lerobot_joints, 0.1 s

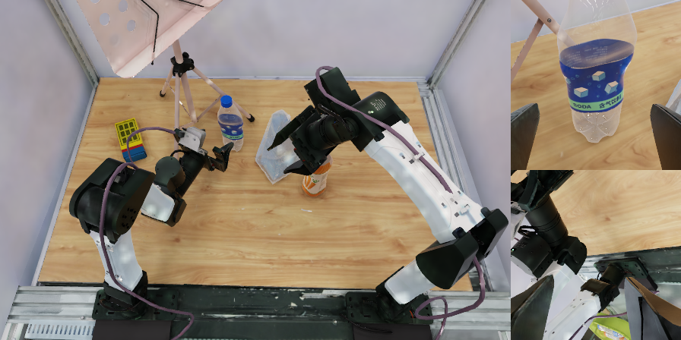R joints 36 89 100 -70 -11 80, 258 -44 293, 31 44 -84, -57 -62 -53, 52. L joints -21 107 28 84 9 -1, 412 126 136, 87 -48 9, -48 -88 1, 86. Camera -164 5 960, 50 1 -86, 1 -100 -1
{"right_j1.pos": 35.6, "right_j2.pos": 89.2, "right_j3.pos": 100.3, "right_j4.pos": -70.1, "right_j5.pos": -10.9, "right_j6.pos": 79.5, "right_grip.pos": 60, "left_j1.pos": -20.7, "left_j2.pos": 106.6, "left_j3.pos": 27.7, "left_j4.pos": 84.3, "left_j5.pos": 8.5, "left_j6.pos": -1.1, "left_grip.pos": 100}

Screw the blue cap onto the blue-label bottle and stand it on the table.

{"done": true}
